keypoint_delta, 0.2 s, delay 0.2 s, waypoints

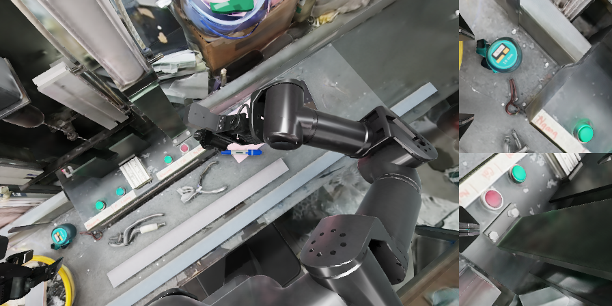R -93 648 181, -64 76 13, 20 0 98, 0. L -496 641 -161, 5 97 26, 98 0 -21, 78. Camera 759, 0 98 20, 100 0 0

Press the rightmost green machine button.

R500505499501502500501502500 L499499500505501500496501502
